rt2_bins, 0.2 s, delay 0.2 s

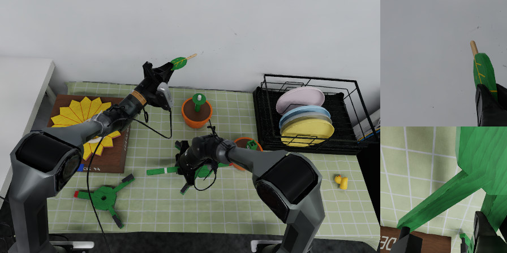R 271 -32 96, 5 30 -95, -99 -13 -9, 16. L 520 10 311, 79 -61 8, -8 -23 -97, 6. Camera 5 -2 893, 47 -7 -88, -1 -100 8

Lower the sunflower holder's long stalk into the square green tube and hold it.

0 144 103 147 106 96 162 255 128 128 128 128 128 128 255
